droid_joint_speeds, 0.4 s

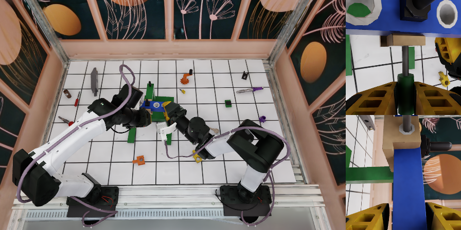R joints 49 100 31 70 7 -89, 314 15 185, 75 66 1, 0 -2 100, 36. L joints -38 76 66 -50 5 -39, 248 94 192, 33 -37 -87, -7 -93 37, 14. Camera -167 -5 967, 49 -1 -87, -1 -100 1

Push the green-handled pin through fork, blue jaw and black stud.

[0.00, 0.00, 0.00, 0.00, 0.00, 0.00, 0.60, 0.10, -0.08, -0.08, 0.25, 0.25, 0.02, 1.00]
